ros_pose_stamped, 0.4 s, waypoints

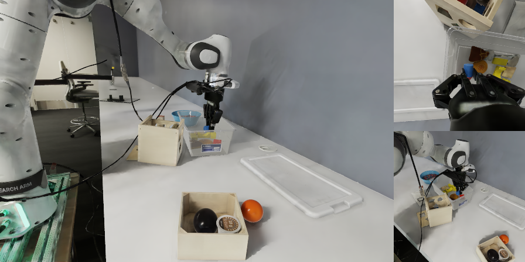R 617 60 104, -7 0 -100, 7 100 0, 27. Camera 225 -662 366, 40 86 -32, 91 -41 3
pose: {position: {x: 0.6168, y: 0.0596, z: 0.1035}, orientation: {x: -0.037, y: -0.999, z: -0.001, w: 0.036}}
gripper: {position: 0.0265}

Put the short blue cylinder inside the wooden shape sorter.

pose: {position: {x: 0.5108, y: 0.0656, z: 0.1914}, orientation: {x: 0.083, y: -0.988, z: -0.125, w: 0.040}}
gripper: {position: 0.0000}
